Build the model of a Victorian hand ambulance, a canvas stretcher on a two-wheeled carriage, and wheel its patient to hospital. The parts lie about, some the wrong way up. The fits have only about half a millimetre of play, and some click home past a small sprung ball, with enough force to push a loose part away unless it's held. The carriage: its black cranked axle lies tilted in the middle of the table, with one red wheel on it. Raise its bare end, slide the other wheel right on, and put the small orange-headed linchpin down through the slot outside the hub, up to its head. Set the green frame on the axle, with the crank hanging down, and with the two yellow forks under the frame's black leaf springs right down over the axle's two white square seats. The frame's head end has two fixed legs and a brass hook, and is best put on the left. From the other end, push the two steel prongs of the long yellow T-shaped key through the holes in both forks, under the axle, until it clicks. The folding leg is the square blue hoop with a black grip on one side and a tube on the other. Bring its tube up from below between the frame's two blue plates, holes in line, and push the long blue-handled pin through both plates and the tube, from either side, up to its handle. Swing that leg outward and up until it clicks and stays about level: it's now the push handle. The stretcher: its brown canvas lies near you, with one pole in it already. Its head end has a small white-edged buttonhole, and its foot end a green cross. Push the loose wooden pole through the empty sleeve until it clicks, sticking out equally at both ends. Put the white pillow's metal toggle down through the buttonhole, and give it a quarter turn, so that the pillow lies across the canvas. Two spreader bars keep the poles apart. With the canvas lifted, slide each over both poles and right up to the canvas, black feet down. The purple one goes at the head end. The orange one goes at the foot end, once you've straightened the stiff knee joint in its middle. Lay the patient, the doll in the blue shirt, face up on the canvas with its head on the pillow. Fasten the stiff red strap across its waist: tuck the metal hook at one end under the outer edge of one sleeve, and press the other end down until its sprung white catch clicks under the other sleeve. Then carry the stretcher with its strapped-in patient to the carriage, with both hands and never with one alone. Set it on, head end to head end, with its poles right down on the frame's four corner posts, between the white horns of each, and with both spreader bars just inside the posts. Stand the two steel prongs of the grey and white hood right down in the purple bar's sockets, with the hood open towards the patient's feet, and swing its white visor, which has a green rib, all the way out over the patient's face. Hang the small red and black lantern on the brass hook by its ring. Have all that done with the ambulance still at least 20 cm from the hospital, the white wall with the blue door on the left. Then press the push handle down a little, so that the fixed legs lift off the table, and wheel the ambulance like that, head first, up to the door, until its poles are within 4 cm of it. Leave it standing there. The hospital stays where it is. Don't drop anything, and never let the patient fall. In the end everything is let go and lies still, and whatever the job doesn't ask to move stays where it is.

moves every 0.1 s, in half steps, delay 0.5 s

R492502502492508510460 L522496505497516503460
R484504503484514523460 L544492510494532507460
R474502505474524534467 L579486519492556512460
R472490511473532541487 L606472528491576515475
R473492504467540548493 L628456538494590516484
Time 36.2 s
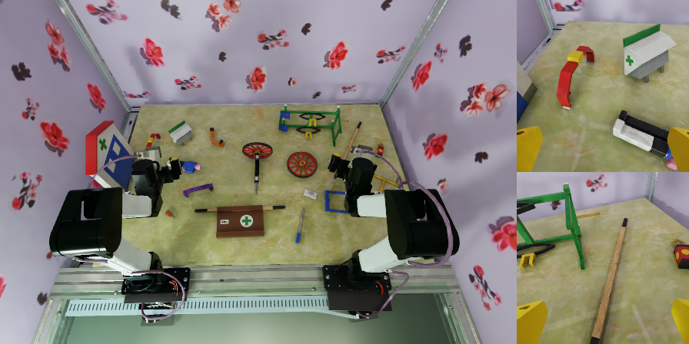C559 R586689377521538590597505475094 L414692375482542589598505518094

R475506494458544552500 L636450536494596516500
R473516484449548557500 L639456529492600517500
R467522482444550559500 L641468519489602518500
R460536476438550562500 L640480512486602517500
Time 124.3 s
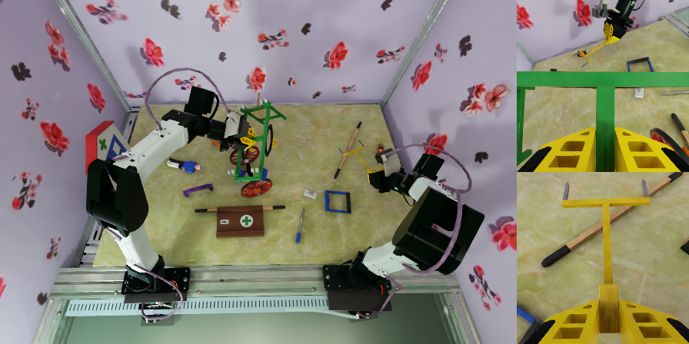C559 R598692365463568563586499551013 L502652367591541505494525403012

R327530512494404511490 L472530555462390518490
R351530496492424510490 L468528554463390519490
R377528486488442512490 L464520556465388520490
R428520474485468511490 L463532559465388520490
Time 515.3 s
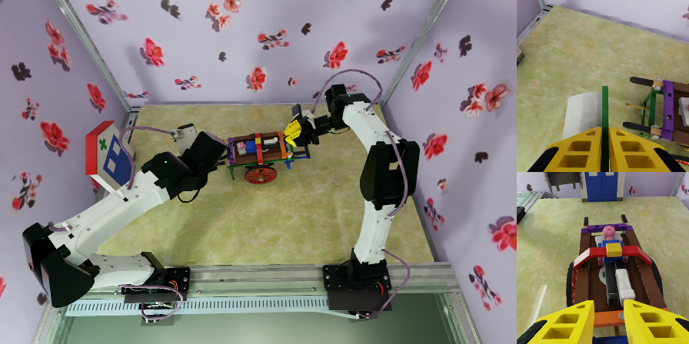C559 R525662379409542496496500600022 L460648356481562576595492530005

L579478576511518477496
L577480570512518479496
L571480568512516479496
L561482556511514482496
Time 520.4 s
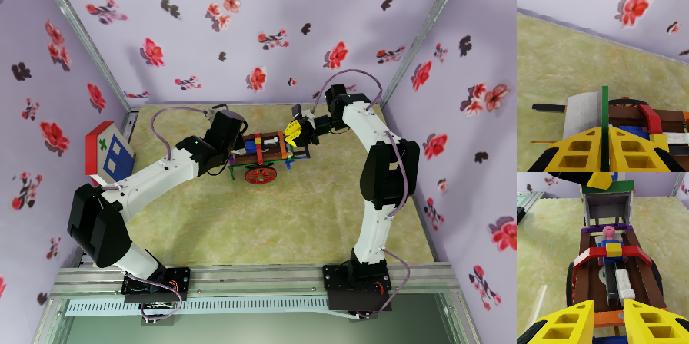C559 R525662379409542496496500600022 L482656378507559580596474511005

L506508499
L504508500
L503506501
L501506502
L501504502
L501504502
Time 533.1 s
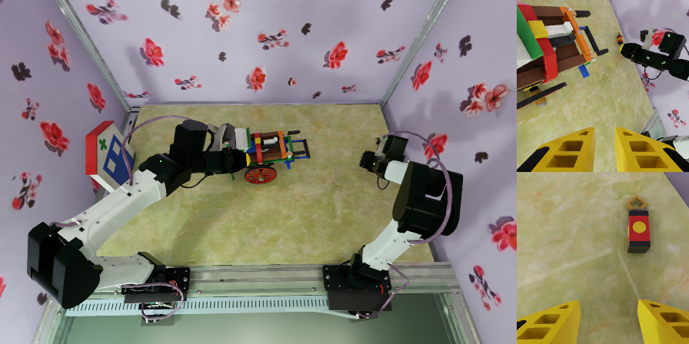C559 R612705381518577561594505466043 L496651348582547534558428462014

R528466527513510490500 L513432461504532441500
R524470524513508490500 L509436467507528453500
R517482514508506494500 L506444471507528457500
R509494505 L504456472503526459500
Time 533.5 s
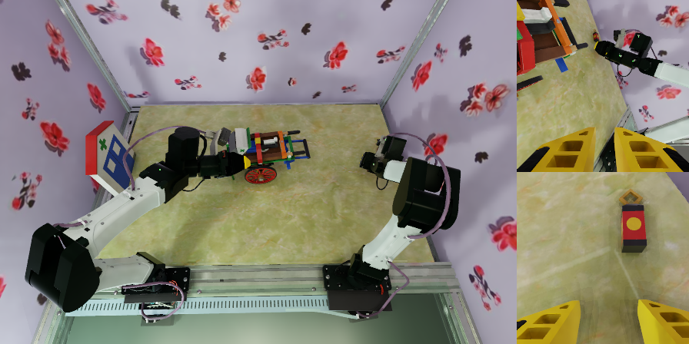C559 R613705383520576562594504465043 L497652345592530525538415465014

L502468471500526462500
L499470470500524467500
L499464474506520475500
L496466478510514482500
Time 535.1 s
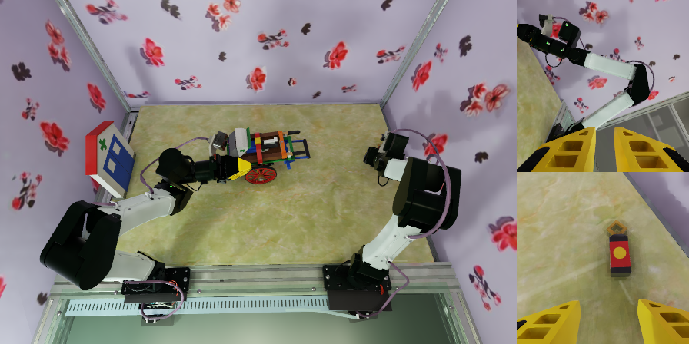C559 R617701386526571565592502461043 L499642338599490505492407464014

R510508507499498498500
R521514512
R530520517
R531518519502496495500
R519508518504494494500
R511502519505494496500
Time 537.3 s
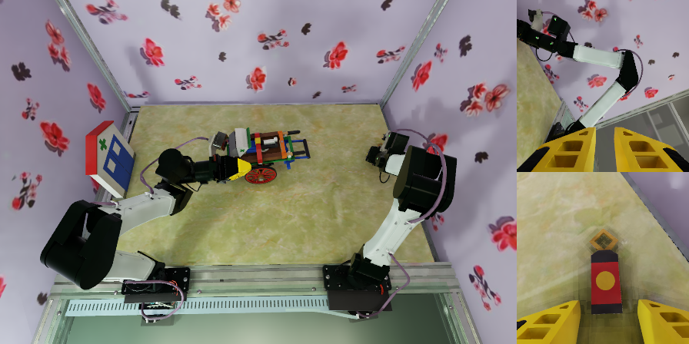C559 R624709392527572564591501460043 L499642338599490505492407464014

hold
R499504498
R498504496
R498504496
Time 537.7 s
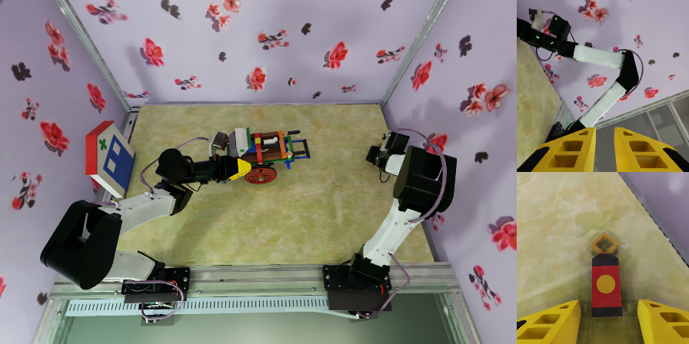C559 R624709393528571565592500461043 L499642338599490505492407465014

R498504496
R498504496498500501460
R498504496498500501460
R498504496498500501477
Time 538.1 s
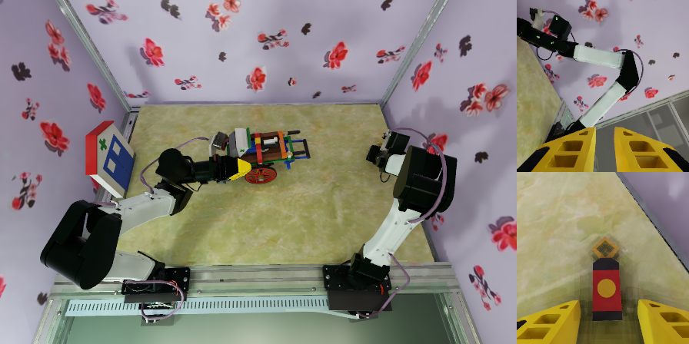C559 R624708393527570566592500461043 L499642338599490505492407465014

R498504496498500501481
R498504496498500501481
R498504496498500501481
R498504496
R498504496
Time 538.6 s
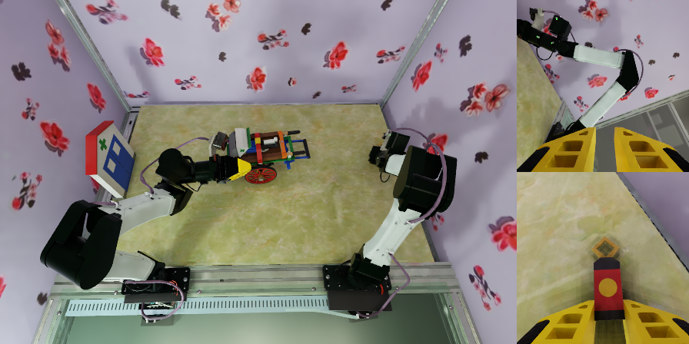C559 R624708393527570566592500461019 L499642338599490505492407465014

R498504496
R498504496
R498504496
R498504496
R498504496
R498504496
R498504496
R498504496
R498504496
R498504496
R498504496
R496476495 L500498500500500500530
R495446494499498503490 L500500500500500500530
R475432479501494511490 L500500500500500500517
R455416465501488517490
R449412466506486517490
R441418463506484522490
R432430458505482526490
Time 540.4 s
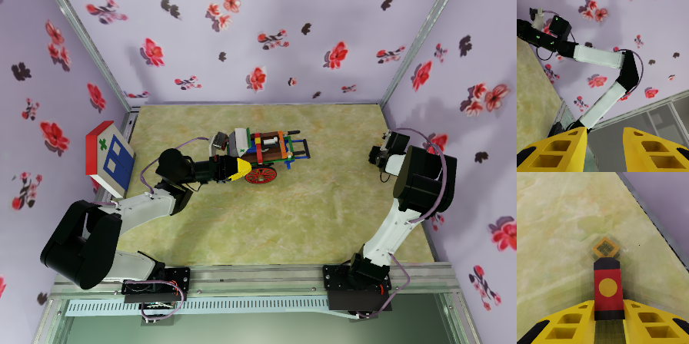C559 R624708393527571565592500462019 L499642338599490505492407464042

R426438450504480529490
R440446461505484524490
R439442464506484523490
R437440463505484526490
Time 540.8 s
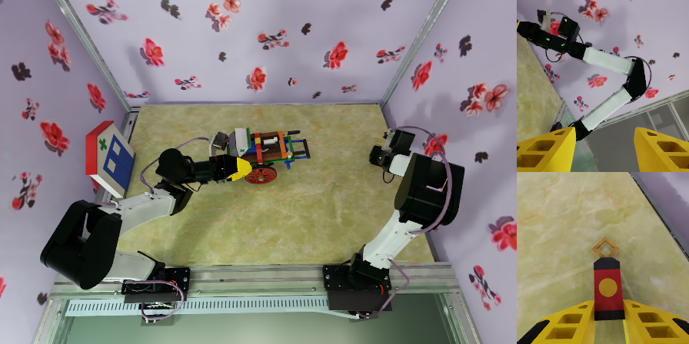C559 R617699387517573566594507467019 L499642338599490505492407464043

R425436453507482530490
R439440462507484525490
R436442461505484526490
R434442458504482527490
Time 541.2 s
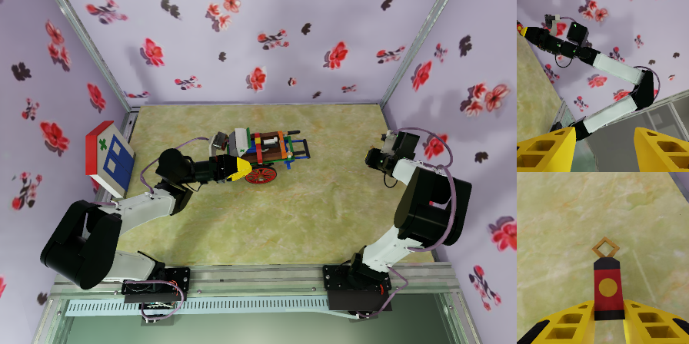C559 R608694380503575566595518476019 L499642338599490505492407464043

R426440448503480530490
R436444457505484526490
R433446456505484526490
R429448451504482529490
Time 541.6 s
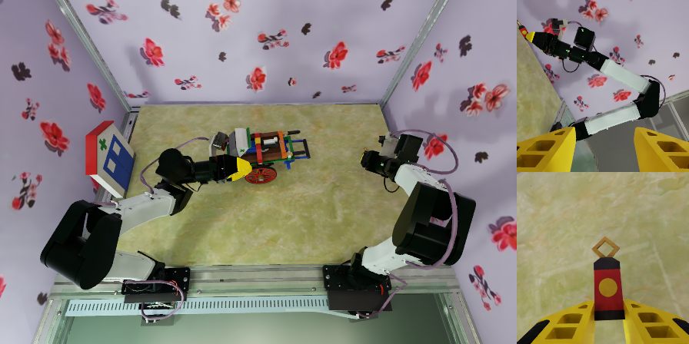C559 R599689374488573567594529484019 L499642338599490505492407464043

R419442445503480531490
R431446455504482527490
R428446454502482528490
R425446451501480530490
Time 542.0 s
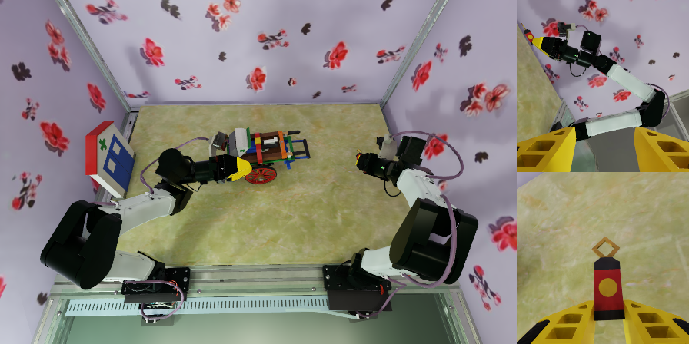C559 R591683368475571566591540492019 L499642338599490505492407464043

R412442444502476532490
R426450455504480527490
R424448456503480530490
R420448455500478533490
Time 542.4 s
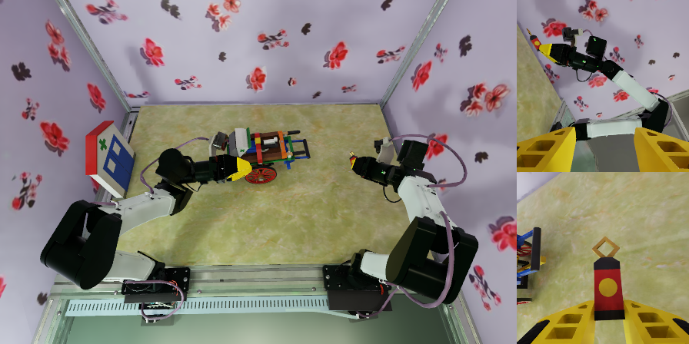C559 R583678361463567564587550498019 L499642338599490505492407464043

R411442451501476535490
R406436449502474537490
R405434447502472539490
R412436452502474539490
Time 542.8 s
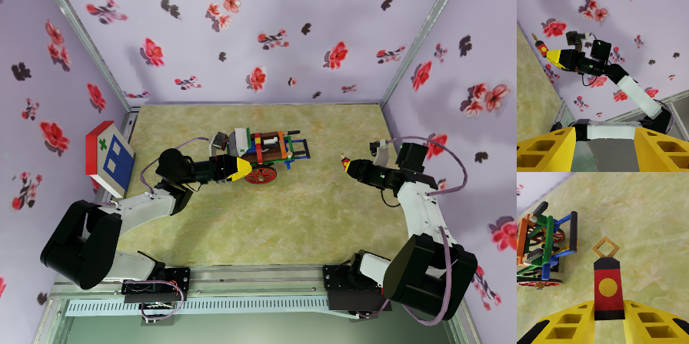C559 R574673356450561561580559506019 L499642338599490505492407465043

R411436455501474539490
R409434456501474541490
R417434463504474538490
R419428467507474539490
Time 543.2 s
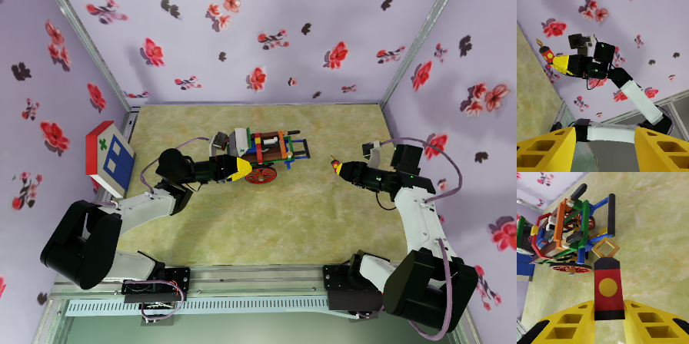C559 R563666350435553555570570515019 L499642338599490505492407465043

R419422471509474538490
R424424473510476537490
R424418473513476538490
R424414473513476538490
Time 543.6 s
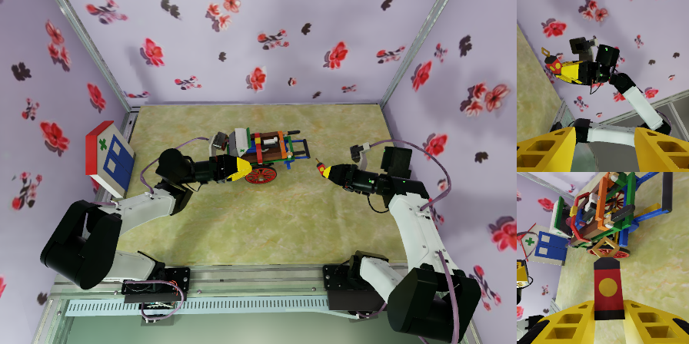C559 R549661343420541544553583520019 L499642338599490505492407465043

R439420477514480531490
R436416477515480533490
R437416478516480535490
R446424479515482528490
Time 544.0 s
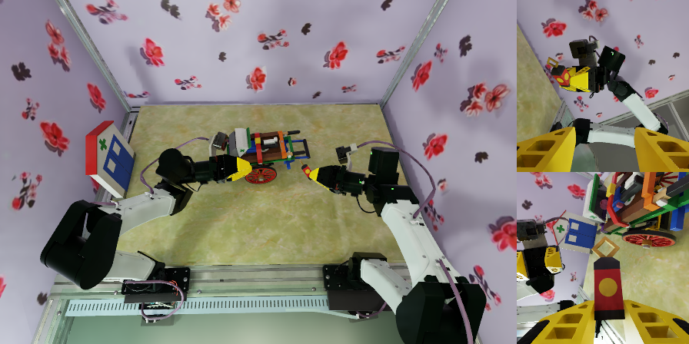C559 R539657340411529535538589523019 L499642338599490505492407465043

R450430488517488523490
R454438497515494519490
R453450498514496516490
R466458503512500512490
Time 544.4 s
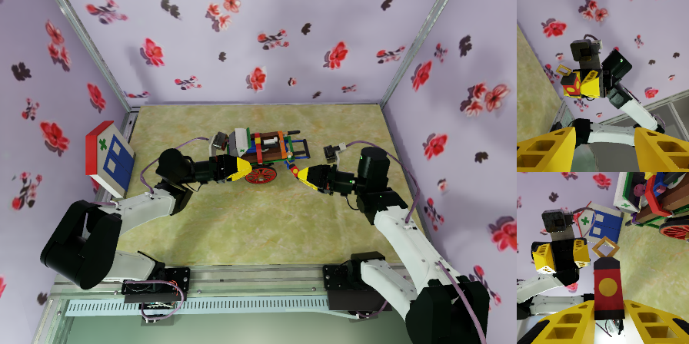C559 R528652337405516525523594525019 L499642338599490505492407465043

R474460510513504509490
R478464510512506508490
R478466510512506508490
R478464510512506508490
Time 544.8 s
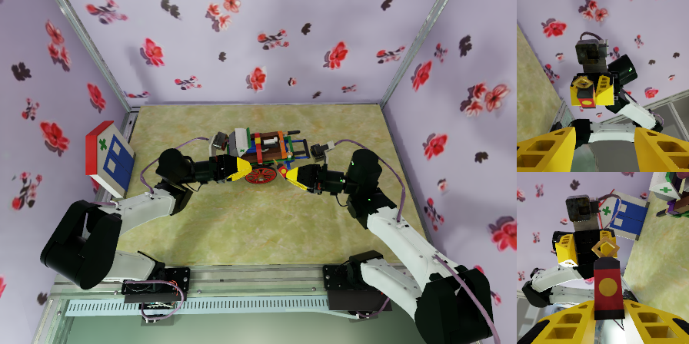C559 R520647334402508517512595528019 L499642338599490505492407465043

R479462512514506507490
R479462512514506507490
R481458511514506507490
R487454510515504509490
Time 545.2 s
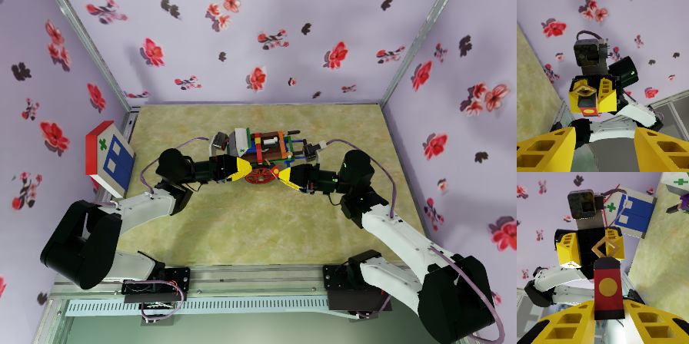C559 R516647334402506517511595528019 L499642338599490505492407465043

R493452508517504508490
R495450509517504508490
R494450507517504508490
R494448507517504508490
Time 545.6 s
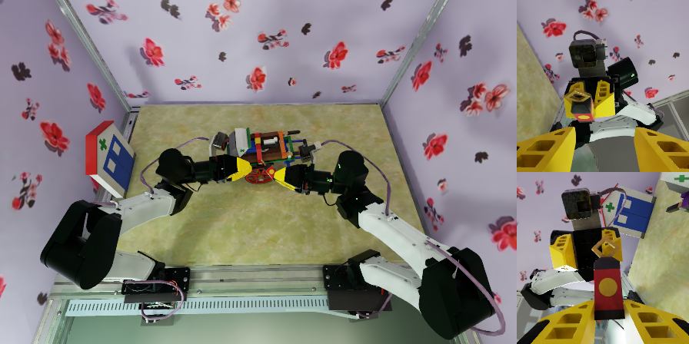C559 R514648335402507517512596527019 L499642338599490505492407465043

R494450507517504508490
R496452506515504509490
R499462503512502508490
R500476500508502503490
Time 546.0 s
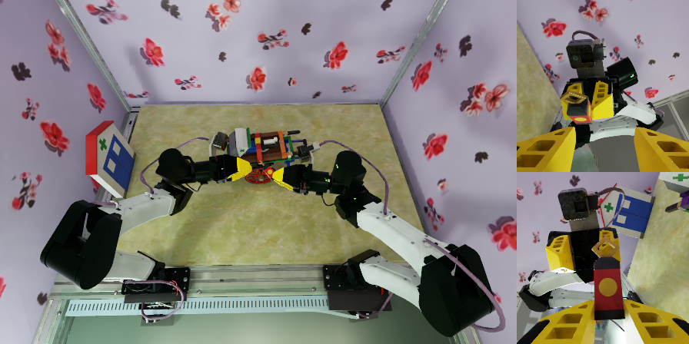C559 R513649335402507517512596526019 L499642338599490505492407465043

R501486497
R501492497
hold
R500508500
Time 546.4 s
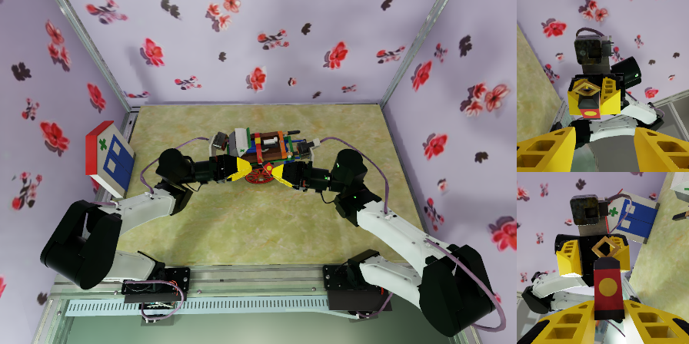C559 R513644336402504519510594531019 L499642338599490505492407465043

R500508500
R500508500
R500508500
R500508500
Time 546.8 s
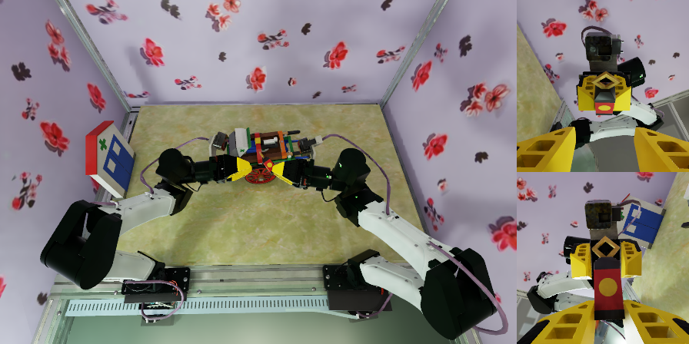C559 R513641336402502520509594534019 L499642338599490505492407465043

R500506500
R500504500
hold
hold
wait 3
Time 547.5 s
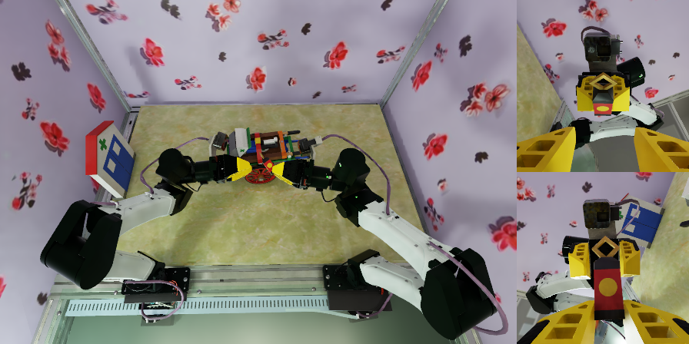C559 R513642336402503520510594533019 L499642338599490505492407465043

L521500502499498498500
L538500500
L535498504
L537490509503492497500
L534482517505488496500
L537480518505488496500
L534480517505490496500
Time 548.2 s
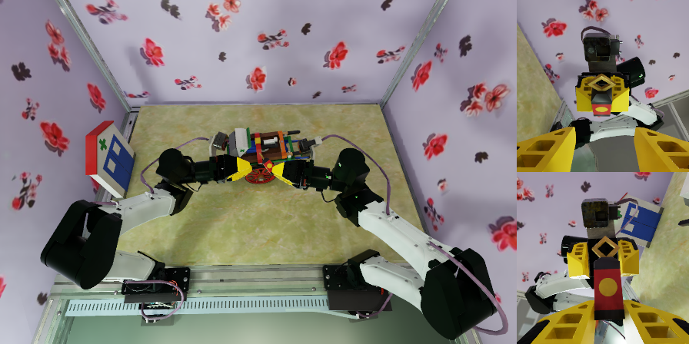C559 R513642336402503520510594533019 L501644337600491504492406466043

L527478521505490496500
L524480520505492496500
L524478518505492496500
L525478515505494496500
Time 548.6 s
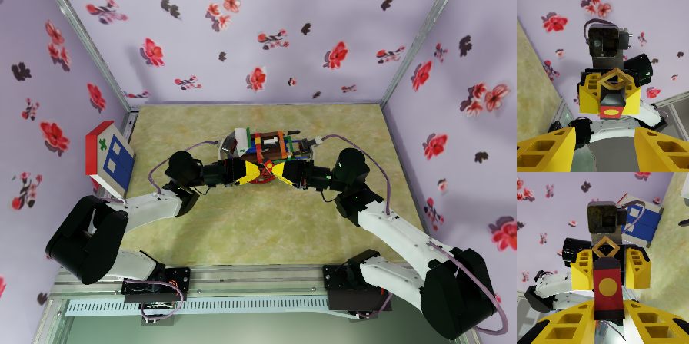C559 R513642336402503520510594533019 L506645336599491504493406467043

L526476514505494496500
L522476514505494496500
L516478515505494497500
L509480514505494497500
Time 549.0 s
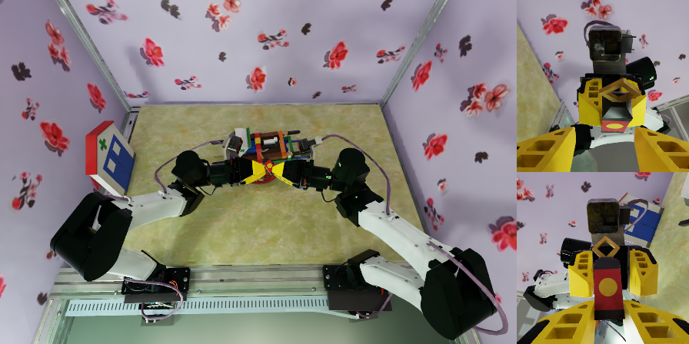C559 R513642336402503520510594533019 L509645337599491506493406467043

L509480514505494497500
L508480512505494496500
L508480512505494496500
L506482508505496496500
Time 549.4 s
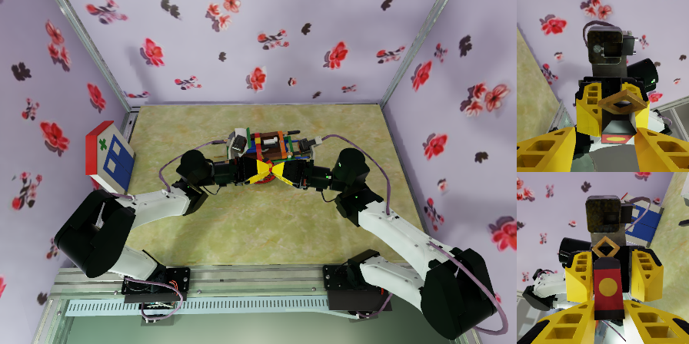C559 R513642336402503520510594533019 L511644337599490506493406467043

L504488505
L502496504
hold
hold
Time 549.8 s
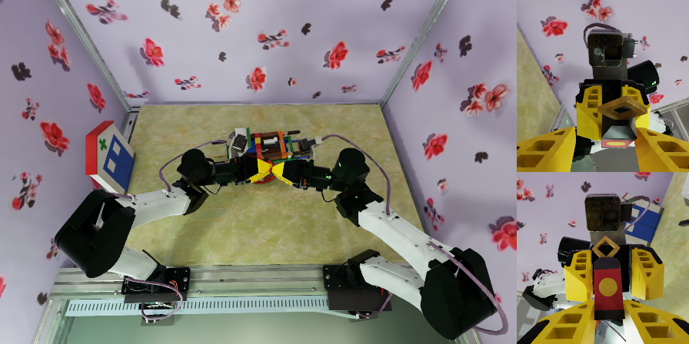C559 R513642336402503520510594533019 L512643338599490507493406466043

L499496498
L499494498
L499494498
L499494498
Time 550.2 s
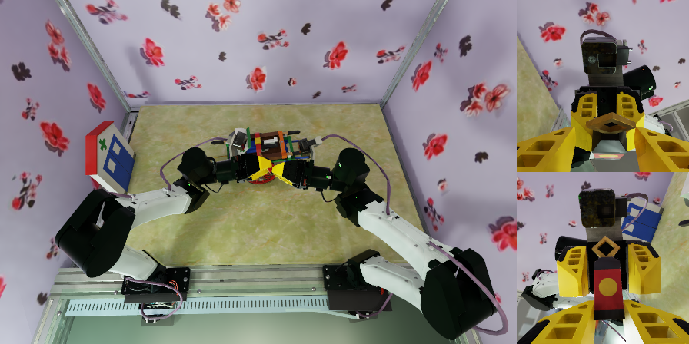C559 R513642336402503520510594533019 L512643339599489508493407465044

L499494498
L499494498
L499496498
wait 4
L499500498500500500460
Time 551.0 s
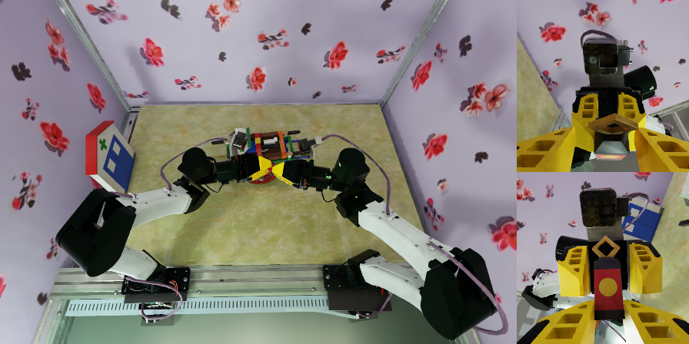C559 R513642336402503520510594533019 L512642339599489508493407465044

L499500498500500500460
L499500498500500500477
L499502498498500501481
L499502498498500501481
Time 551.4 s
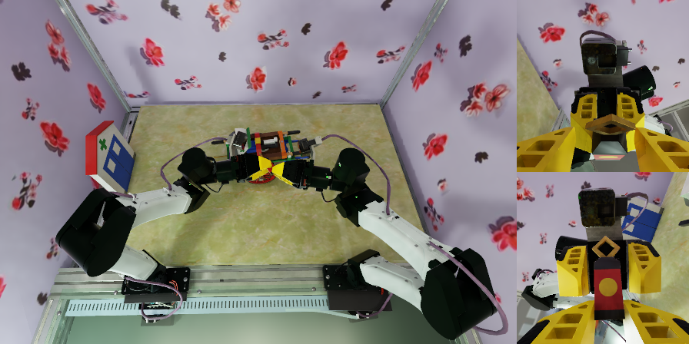C559 R513642336402503520510594533019 L512642339599489508492407464044

L499502498498500501481
hold
hold
hold
